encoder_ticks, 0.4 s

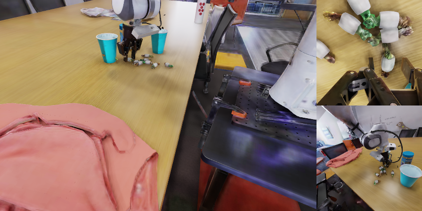R joints 1 51 -12 -99 21 157 -11, 667 -142 16, 13 -4 -99, 26 97 -1, 48. Camera 189 584 378, 31 -74 -60, -90 -43 5
2054,2627,1908,917,2285,3830,1920,48

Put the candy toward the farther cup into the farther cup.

2056,2621,1908,911,2284,3829,1921,47
